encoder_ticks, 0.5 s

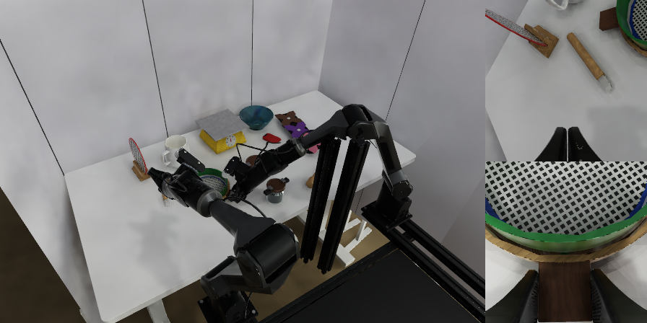R joints 60 121 -79 -36 25 52, 293 110 19, 45 35 -82, 61 -79 -1, 30. L joints 10 51 -36 -16 29 77, 280 323 181, 76 -1 -65, -55 -55 -63, 0. Camera -393 497 848, 64 -40 -66, -53 -85 0
2734,3423,1145,1644,2330,2640,30,2160,2630,1638,1871,2375,2919,0

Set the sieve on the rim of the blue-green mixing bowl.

2737,3400,1128,1681,2368,2605,0,2160,2630,1638,1871,2375,2919,0
